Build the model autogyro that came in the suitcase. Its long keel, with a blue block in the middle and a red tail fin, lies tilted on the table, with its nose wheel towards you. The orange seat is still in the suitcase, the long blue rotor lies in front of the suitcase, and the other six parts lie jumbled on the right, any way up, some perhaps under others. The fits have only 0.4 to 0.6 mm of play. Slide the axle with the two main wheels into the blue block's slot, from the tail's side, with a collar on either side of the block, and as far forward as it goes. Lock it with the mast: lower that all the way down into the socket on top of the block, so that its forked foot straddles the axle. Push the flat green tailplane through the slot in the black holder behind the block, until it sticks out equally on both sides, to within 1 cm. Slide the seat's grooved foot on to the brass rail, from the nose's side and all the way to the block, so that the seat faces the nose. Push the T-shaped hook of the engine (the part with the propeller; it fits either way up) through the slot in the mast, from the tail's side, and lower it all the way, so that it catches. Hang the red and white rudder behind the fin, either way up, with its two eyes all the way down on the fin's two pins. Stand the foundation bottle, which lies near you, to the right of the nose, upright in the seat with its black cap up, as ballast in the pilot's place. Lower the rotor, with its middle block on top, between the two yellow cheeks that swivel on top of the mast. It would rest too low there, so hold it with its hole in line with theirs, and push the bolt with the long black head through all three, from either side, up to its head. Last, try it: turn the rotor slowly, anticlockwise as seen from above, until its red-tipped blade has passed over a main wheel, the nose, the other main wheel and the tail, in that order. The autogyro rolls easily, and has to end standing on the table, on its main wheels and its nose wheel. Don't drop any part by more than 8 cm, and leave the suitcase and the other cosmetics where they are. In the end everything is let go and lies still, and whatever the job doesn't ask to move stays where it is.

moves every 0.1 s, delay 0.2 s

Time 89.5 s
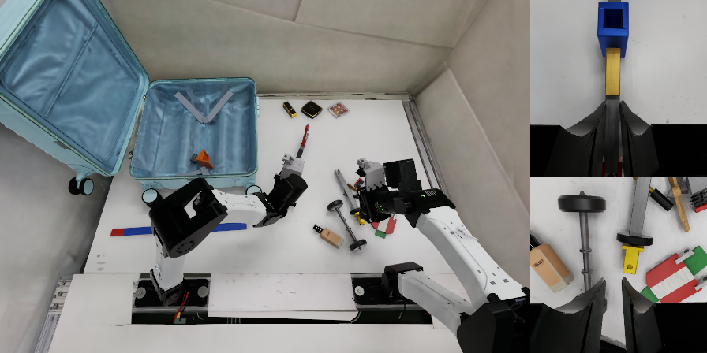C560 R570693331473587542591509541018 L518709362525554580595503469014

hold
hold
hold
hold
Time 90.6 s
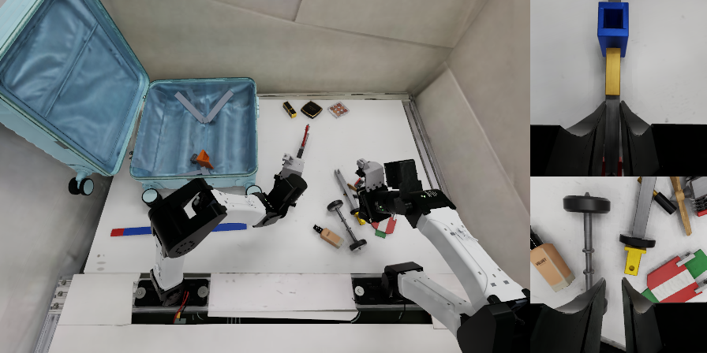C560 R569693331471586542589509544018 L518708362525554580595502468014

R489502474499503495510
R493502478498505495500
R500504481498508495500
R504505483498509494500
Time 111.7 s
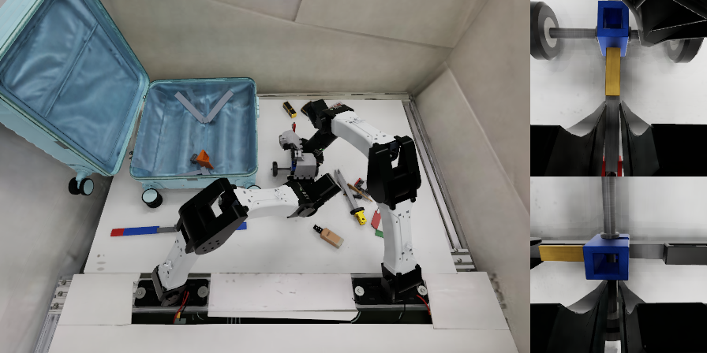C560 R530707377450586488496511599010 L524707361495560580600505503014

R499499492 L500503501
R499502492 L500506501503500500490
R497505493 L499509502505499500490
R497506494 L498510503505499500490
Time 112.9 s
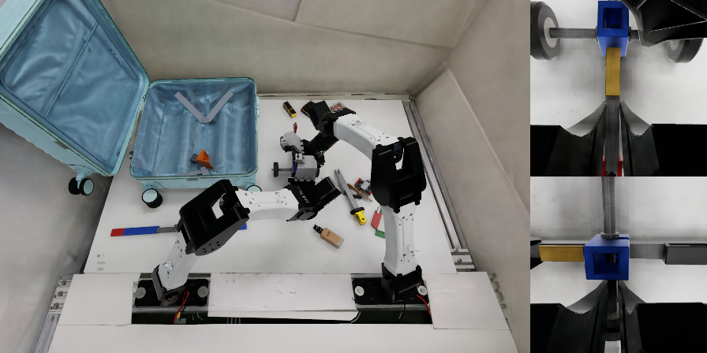C560 R531707377450586491497508600010 L525707361496557582600504502014

R496505494497499501491 L498506502
R497505494497499501491 L499505501
R497505494497499501491 L500505500
R497505494497499501491 L500504499
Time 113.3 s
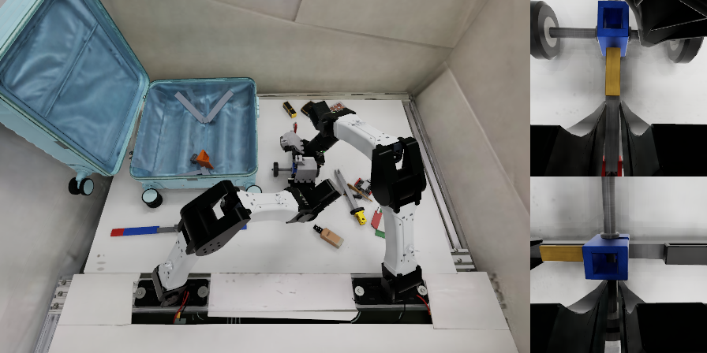C560 R531707377450586492498508600010 L525708361495555583600504503014

R496505494497498501491 L500504499
R496505494497498502491 L500504499
R497505494497498501491 L500504499
R497505494497498501491 L500504499
R497505494497499501491 L500504499
R497505494497499501491 L500504499
R497505494497499501491 L500504500
R497504494498499501491 L500503500
R497504494497499501491 L500503499
R497504494497499501491 L500503499
R497504494497499501491 L500503499
R499503496498499501514 L500503499
R500502498499500501513 L500503499
R501501500499500500512 L500503499
R502498505 L499503499
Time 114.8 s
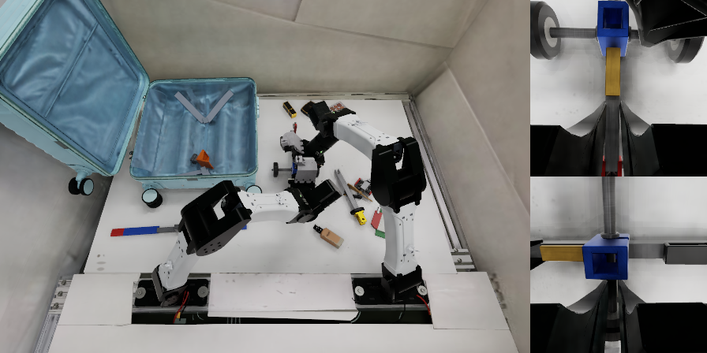C560 R531708375450586490497510599022 L525708361495555583600504503014

R503497505 L499502499
R503497505 L499502499
R503497505 L499502499
R503497505 L499502499
R503497505 L499502499
R503497505 L499502499
R503497505 L499502499
R503497505 L499502498
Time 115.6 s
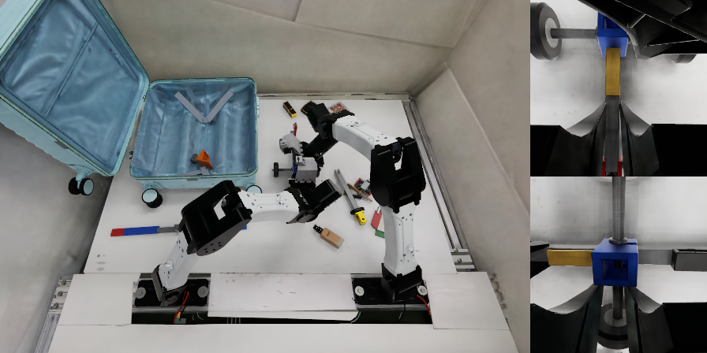C560 R530708375450586490496510599022 L525708361496555583600504503014

R503497504 L499502498
R503497504 L499502498
R502497504 L499502498
R502497504 L499502498
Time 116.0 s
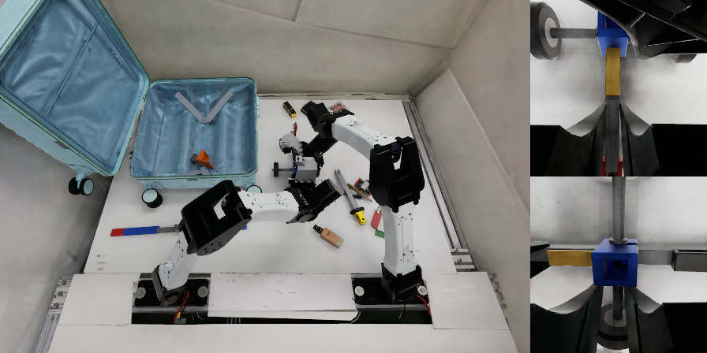C560 R531708375450586489497511599022 L525708361496555583600503503014

R502497504 L499502498
R502497504 L499502498
R502497504 L499501498
R501497504 L498501498
R501498504 L498501498
R500498504 L498501498
R500498504 L497501498
R500498503 L498501498
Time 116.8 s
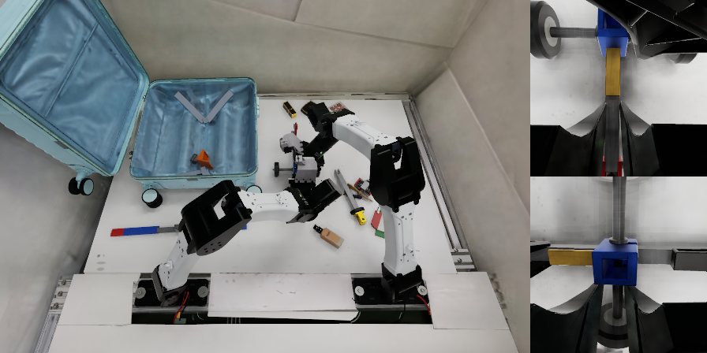C560 R531708375450586489497511599022 L525708361496555583600503503014

R500499503 L498501498
R500499503 L497501499
R500499503 L498501499
R500499503 L498501499
R500499503 L498501499
R500499503 L498501499
R499499503 L498501499
R500499503 L498502499
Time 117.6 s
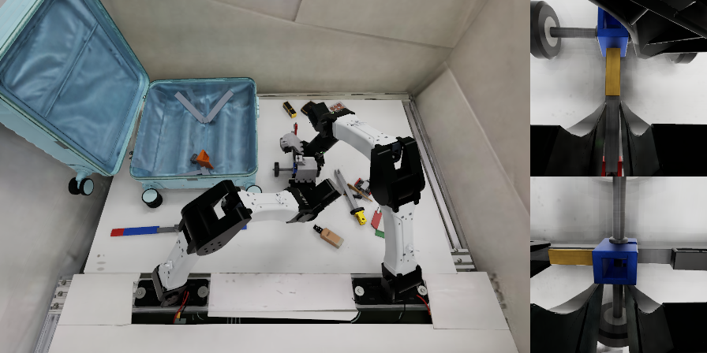C560 R531708375450586489497511599022 L525708361496556583600503502014

L498502499
L498501499
L496502500500501500490
L495502502500502500490
L495502502
L495502501
L495502500
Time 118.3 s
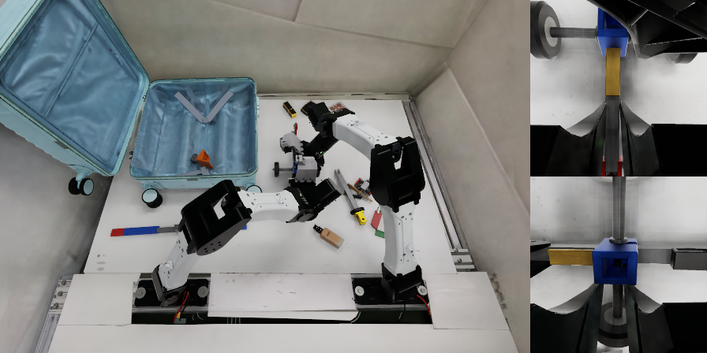C560 R531708376450586490497510599022 L525708361497556583600503502014

L495502499
L495502499
L495502499
L496501499
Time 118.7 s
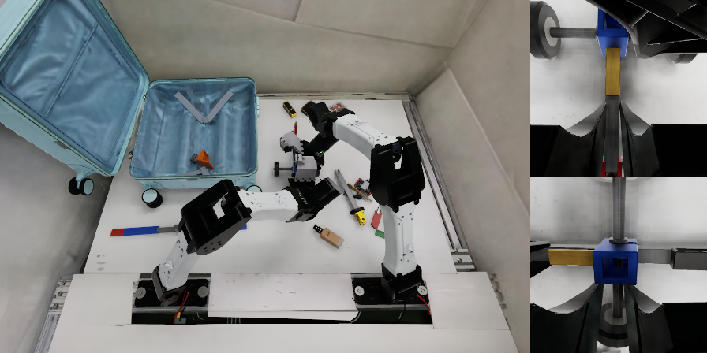C560 R531708376450586490497510599022 L525708362497555583600502502014

L496501499
L497501499
L497501499
L497501499
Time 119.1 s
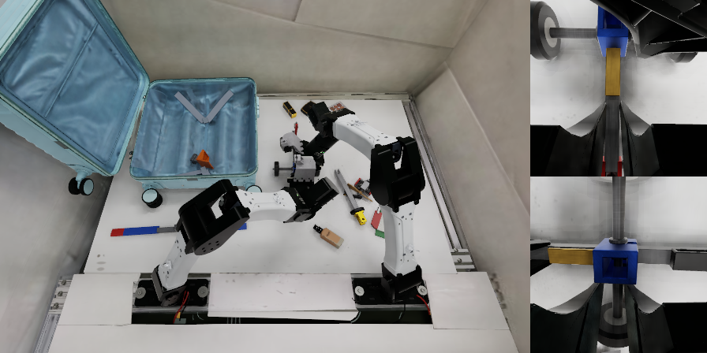C560 R531708376450586490497510599022 L525708362499556583600502500014

L497501499
L497501499
L497501499
L497501499
L498501500
L498501500
L498501500
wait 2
R506486501501501500515
R513473503501501500515
R517455504502503499511
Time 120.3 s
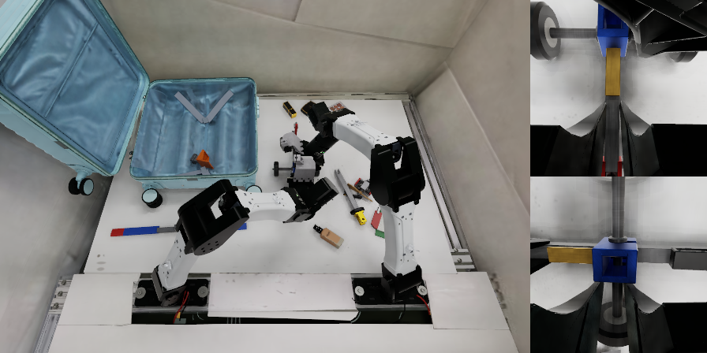C560 R531708376450586490497510599024 L525708362499556583600502500014

R520441506503504499500
R520433500503507498500
R519431493502509496500
R519439485501512495500
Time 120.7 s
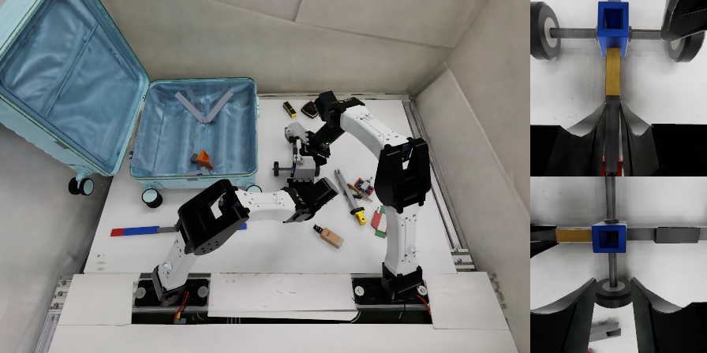C560 R535692379449586496501506600037 L525708362499556583600502500014

R520446483500515495500
R522462481500519495500
R522473483501521495500
R523489485503524496500
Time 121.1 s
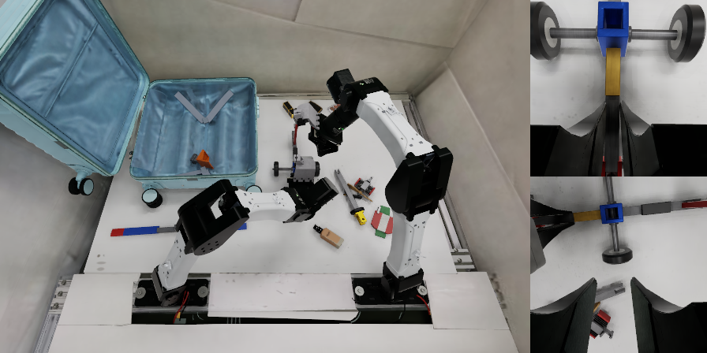C560 R540673376452588505512501599037 L525708362499556583600502500014

R524501487504526496500
R523509492506528498500
R521510497509529499500
R520512500511529501500
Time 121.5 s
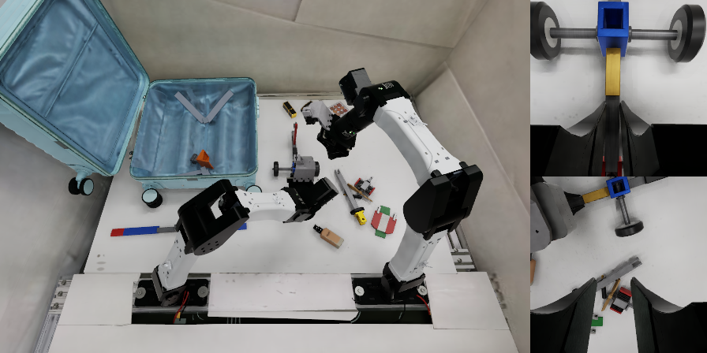C560 R547669367458590516533499594037 L525708362498556583600502501014

R519512501512529502500
R518513501513529504500
R518513502513529505500
R517515501513528506500
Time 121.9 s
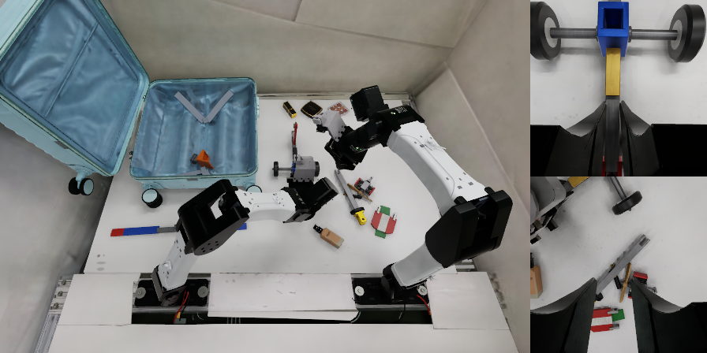C560 R554672361465588532555492583037 L525708362498556583600502501014

R517515501514528507500
R517520501514528508500
R517523502514528509500
R516527504514527509500
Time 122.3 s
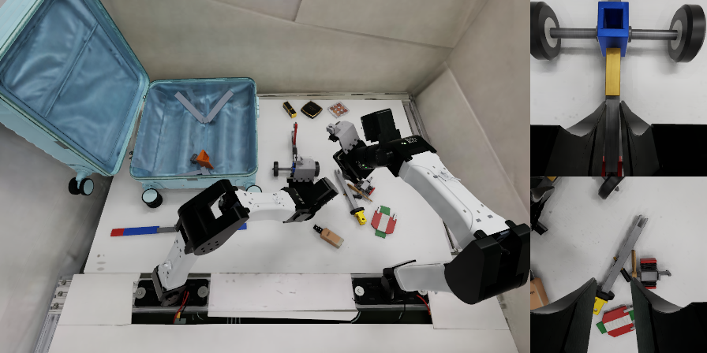C560 R560678355470583547574488566037 L525708362498556583600502501014

R513528507514525509500
R510524510513520508500
R507519512512517508500
R505514513512514507500
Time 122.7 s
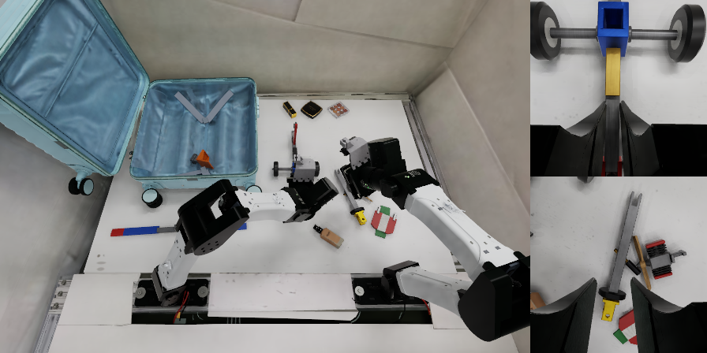C560 R564688350477577559587489548037 L525708362498556583600502501014

R505512511510512506500
R505511510509510505500
R504509510508509504500
R504509509507508503500
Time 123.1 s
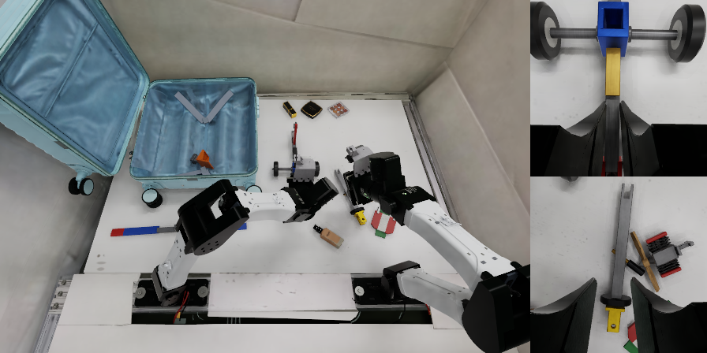C560 R566692350479572566592492539037 L525708362498556583600502501014

R504508508506507503500
R504508507506507503500
R504509506506506503500
R504507507505506502500
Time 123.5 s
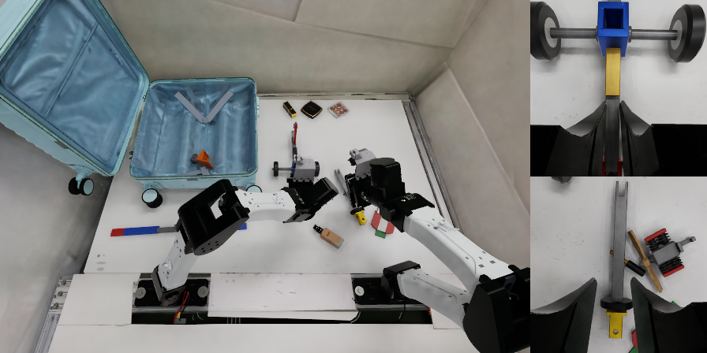C560 R566694350480570569594493534037 L525708362498556583600502501014

R503505508505505501500
R502502509504504501500
R502502508504503500500
R502503507503503500500
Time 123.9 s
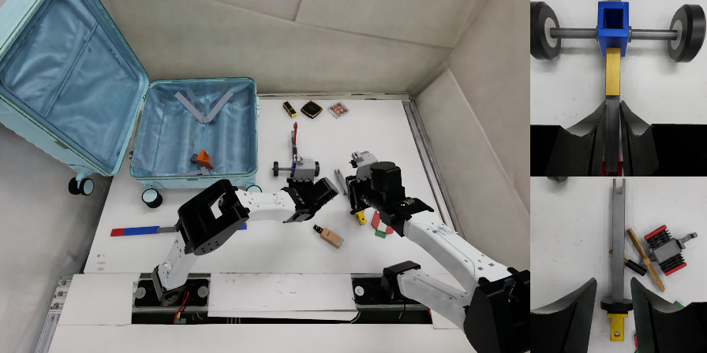C560 R567695350481568571595493532037 L525708362498556583600502501014

R502504506503503500500
R502504505502502500500
R501503504
R500501504
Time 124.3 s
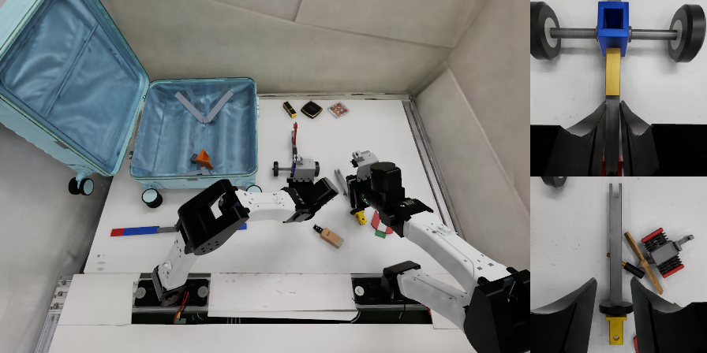C560 R567696351482567572595493530037 L525708362498556583600502501014

R500501502
hold
hold
hold
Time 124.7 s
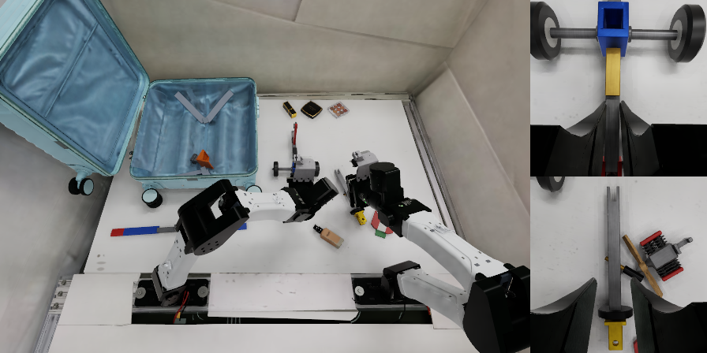C560 R567696352483566573595493529037 L525708362498556583600502501014

hold
R500510503500500501500
R499518506
R499522508
R497517510502499502500
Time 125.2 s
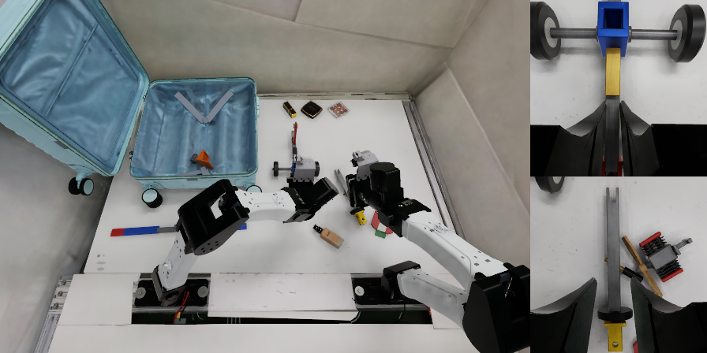C560 R568699352483567573596493529037 L525708362498556583600502501014

R496509512504499502500
R495504513505499502500
R494504511504498502500
R495502508504498502500
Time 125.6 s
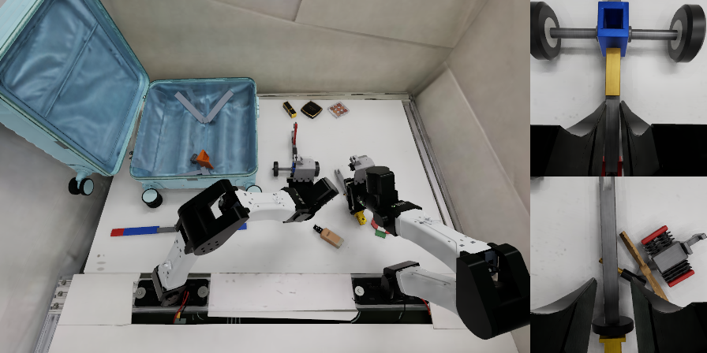C560 R568705354484568572596493528037 L525708362498556583600502501014

R495502507503498502500
R496503506502498501500
R495504506
R496505505
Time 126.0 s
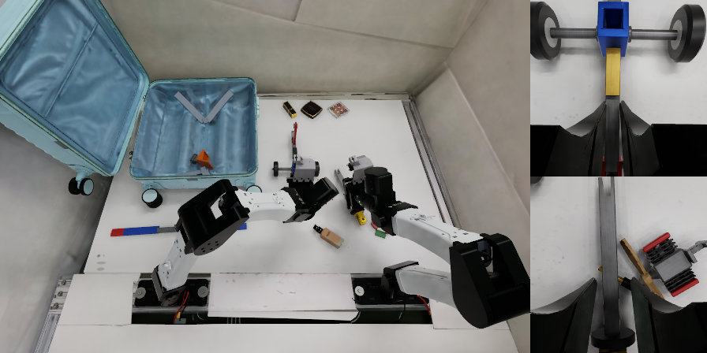C560 R568707355484566573596493527037 L525708362498556583600502501014

R496502504
R496500503
R497499501
R497499501
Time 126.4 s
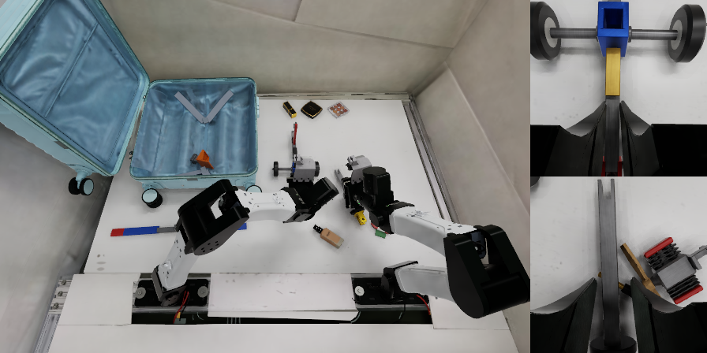C560 R568708357484566574596493527037 L525708362498556583600502501014

R497500500
R497500500
R498500500
hold
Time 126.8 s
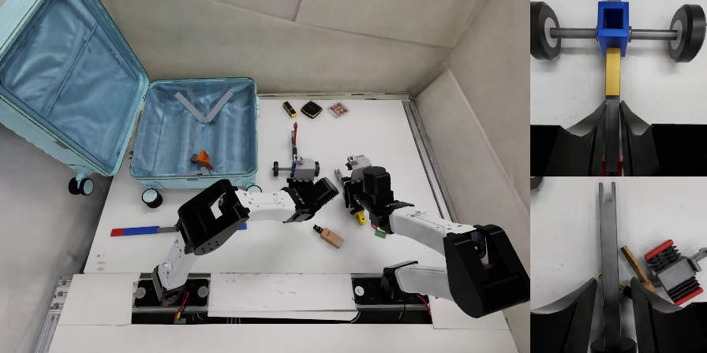C560 R567708357483565574596493528037 L525708362498556583600502501014

hold
R500500500500500500463
R500500500500500500463
R500500500500500500476
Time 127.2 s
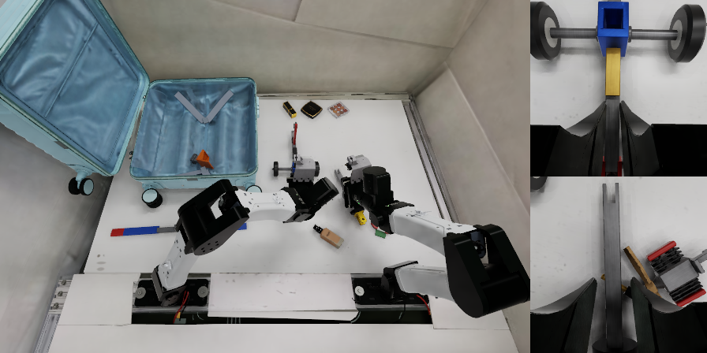C560 R567708357482565574596494529031 L525708362498556583600502501014

R500500500500500500485
R500500500500500500485
R500500500500500500485
R500496500
